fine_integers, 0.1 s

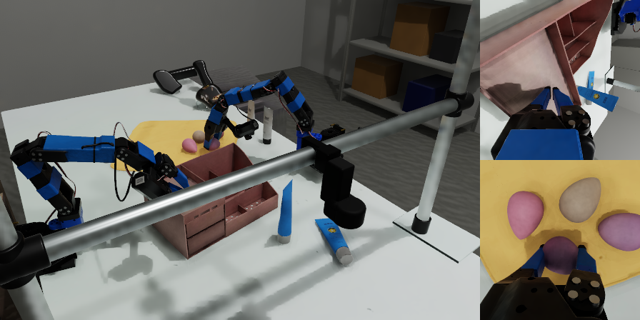R 229 -119 38, 25 23 -94, 51 -86 -8, 35. L -54 60 115, -15 -69 -71, -16 -69 70, 6. Camera -674 271 554, 76 -41 -51, -47 -88 0
22914,-11937,3822,-28466,-7603,-4522,3512,-5449,6024,11539,23480,-2569,-999,647

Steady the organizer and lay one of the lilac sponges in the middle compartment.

22650,-12249,5372,-28536,-7622,-4380,1188,-5262,6334,10721,23486,-2570,-998,544
